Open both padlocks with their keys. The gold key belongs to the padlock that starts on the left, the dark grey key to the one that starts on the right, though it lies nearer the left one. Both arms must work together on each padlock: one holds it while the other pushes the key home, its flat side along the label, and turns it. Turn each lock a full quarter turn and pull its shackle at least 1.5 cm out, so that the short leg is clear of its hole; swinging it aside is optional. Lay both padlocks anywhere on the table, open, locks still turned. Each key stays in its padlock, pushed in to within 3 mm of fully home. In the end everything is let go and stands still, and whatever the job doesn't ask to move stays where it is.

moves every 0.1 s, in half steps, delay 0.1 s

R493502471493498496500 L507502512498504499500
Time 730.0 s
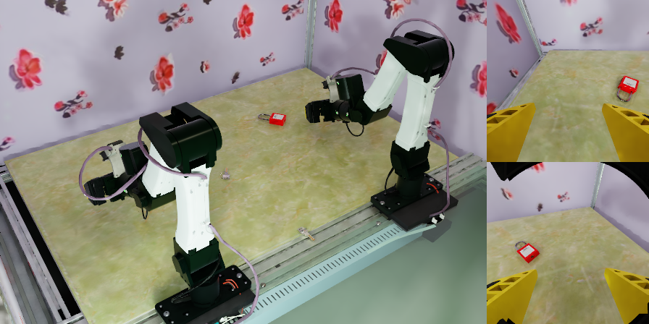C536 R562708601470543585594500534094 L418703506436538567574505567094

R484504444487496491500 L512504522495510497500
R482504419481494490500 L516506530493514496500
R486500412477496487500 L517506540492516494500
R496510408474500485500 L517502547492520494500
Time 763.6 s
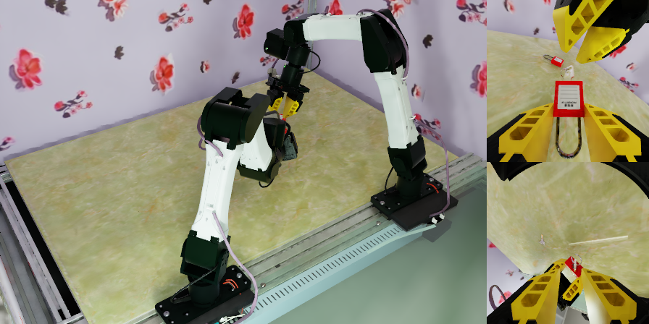C536 R525693565473591470591535524030 L528704552524529593592462488038

R509508494497502493500 L498508496
R508506491496502495500 L498508496
R508506491496500495500 L499508494
R507504493 L499508494
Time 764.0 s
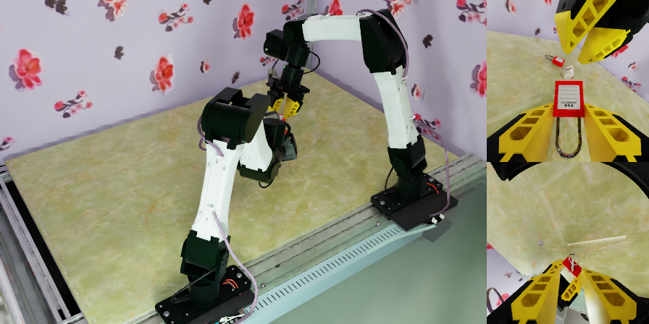C536 R526694565474592470591533524030 L527704552523529593592463489038

R503502495 L499508494
R503500495 L499508494
L499508494
L499506497
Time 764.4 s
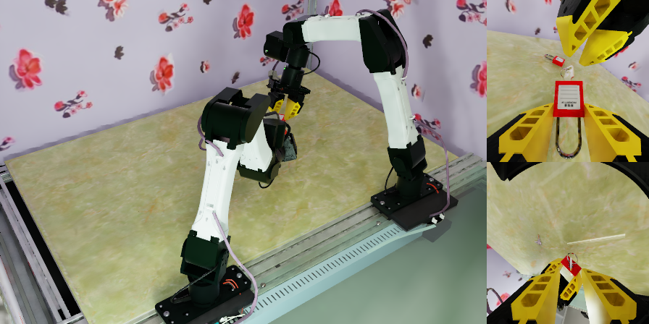C536 R526695564475592469592532524030 L527705552523529593592463489038

hold
hold
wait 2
R498508496502502501500
R496514492
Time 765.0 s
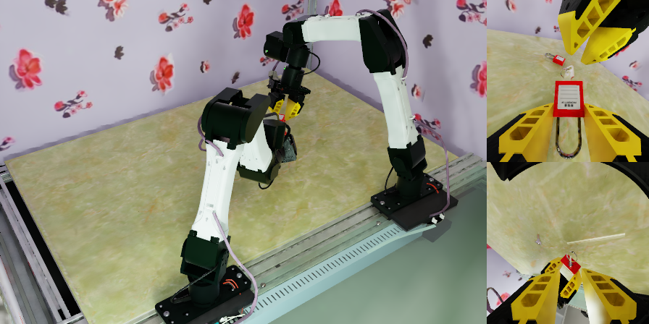C536 R526695564476592469592532524030 L527705552523530593592463489038

R494514494505504503500
R486506503510504507500
R483502508515504510500
R482496510516504513500
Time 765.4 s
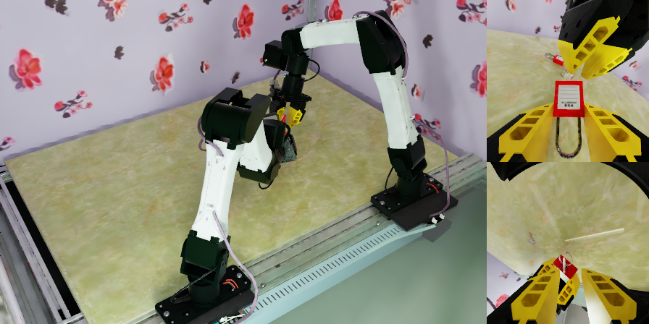C536 R528700560480592466593528522030 L527705552523530593592463489038

R482492510516502513494
R480482513517502514494
R481476511516502515500
R483474511514502514500
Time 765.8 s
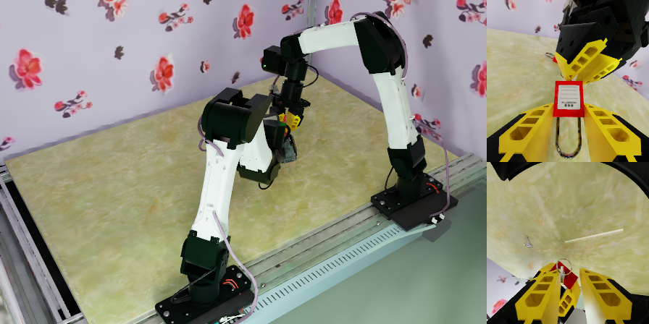C536 R527703560480593468594527521025 L527706552523530593592463489038

R486472510513502513500
R486472510511500512500
R486472510511500512500
R486472510510500514500
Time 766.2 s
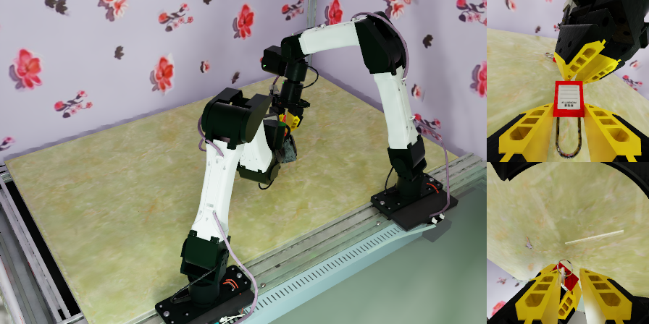C536 R527703560480593469594527521025 L527706552523530593592463489038

R487474508509500511500
R492482509506500509500
R494492506
R497500505
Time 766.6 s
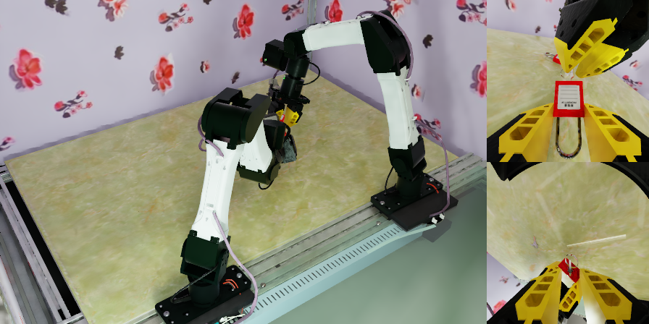C536 R526700561475593473592531522025 L527706552523530593592463489038

hold
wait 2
R499502502
R499504502
R499504502500500500476
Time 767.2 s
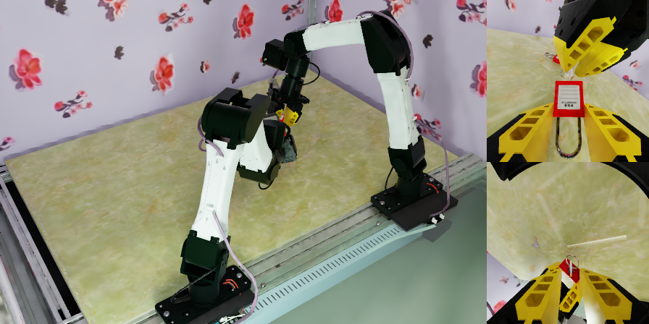C536 R525700561475593473592531522025 L527706552523530593592463489038

R500504500500500500476
R500504500500500500492
hold
hold
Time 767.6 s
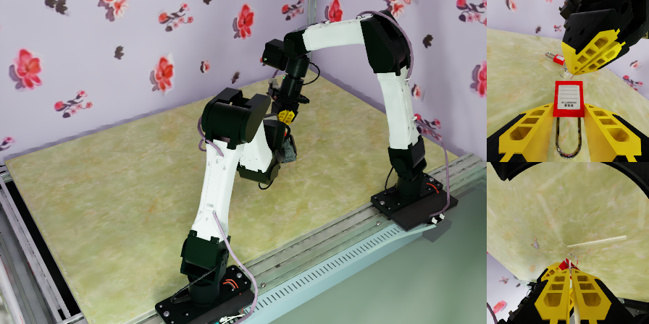C536 R525700561475593474592531522001 L527706552523530593592463489038

hold
hold
hold
R502502497
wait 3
L502496501
L502496501
L500496500
L500496500
L502496501
L500496500
L500496500
R500500500499502497500 L502496501501498503490
L502494501501496506490
R498500499500504493500 L502494501500492514490
R498500499500506488500 L502494501500488522490
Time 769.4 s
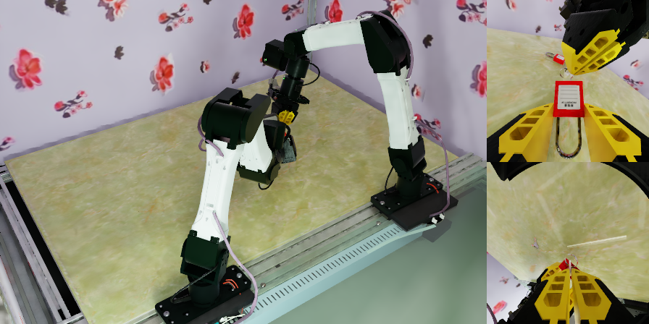C536 R525700561475593474592531522001 L527706552522531593593464490038

R499502497501508484500 L502492504498484528490
R498500499500508481500 L502490504498484532490
R497502498500508481500 L501492503497482534490
R494504494499508480500 L499494502496482536490
